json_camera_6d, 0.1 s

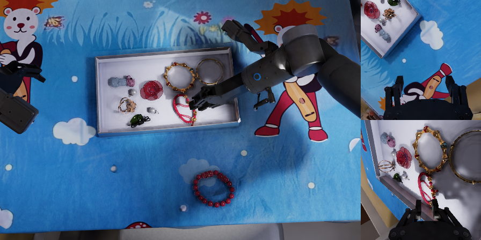R 37 -31 917, -69 34 64, 69 6 72, 19. L -284 -48 794, 28 20 94, -63 78 2, 72. Camera 906, 0 -29 -96
{"right": {"position": [0.037, -0.031, 0.917], "rotation": [-0.206, -0.937, 0.281, 0.692, 0.064, 0.719], "gripper": 0.019}, "left": {"position": [-0.284, -0.048, 0.794], "rotation": [0.725, 0.596, -0.344, -0.628, 0.778, 0.024], "gripper": 0.072}}

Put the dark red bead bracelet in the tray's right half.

{"right": {"position": [0.043, -0.034, 0.906], "rotation": [-0.211, -0.937, 0.280, 0.693, 0.058, 0.718], "gripper": 0.021}, "left": {"position": [-0.294, -0.050, 0.793], "rotation": [0.756, 0.562, -0.335, -0.596, 0.803, 0.004], "gripper": 0.072}}
